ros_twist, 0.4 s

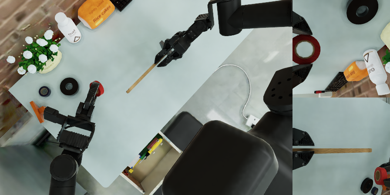R 376 -236 72, 18 67 -72, 97 -1 23, 12. L 473 28 107, 46 -68 -57, 14 -58 80, 62. Camera 199 22 998, 11 -12 -99, -73 -69 0

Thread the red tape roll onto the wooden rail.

right_twist: {linear: {x: 0.077, y: 0.059, z: 0.005}, angular: {x: 0.14, y: -0.14, z: -0.11}}
right_gripper: {position: 0.000}
left_twist: {linear: {x: -0.033, y: 0.005, z: 0.025}, angular: {x: -0.43, y: 0.01, z: 0.01}}
left_gripper: {position: 0.021}
